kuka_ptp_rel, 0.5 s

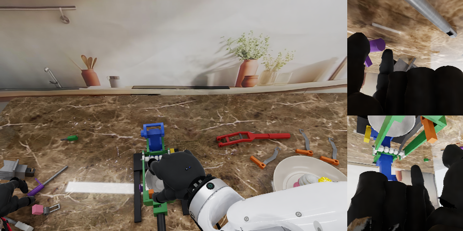R joints -11 -51 -33 -122 7 45 -34, 365 25 174, -3 71 -70, -99 -12 -8, 41, tips -4 -122 203, 10 -171 195, -25 -133 94, -8 -135 88, 8 -125 80. L joints 114 -51 -85 -93 36 29 14, 399 427 20, 55 -40 -74, 59 81 -1, 25, tips -8 132 199, 2 161 190, -23 131 94, -13 128 84, 4 124 76. Camera 160 -10 625, 69 0 -73, 0 -100 0

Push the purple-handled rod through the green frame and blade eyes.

R: GRIP(42.4)
L: PTP_REL {A1 -1.52, A2 -0.59, A3 1.15, A4 1.72, A5 0.45, A6 -0.20, A7 -0.05}
L: GRIP(27.9)
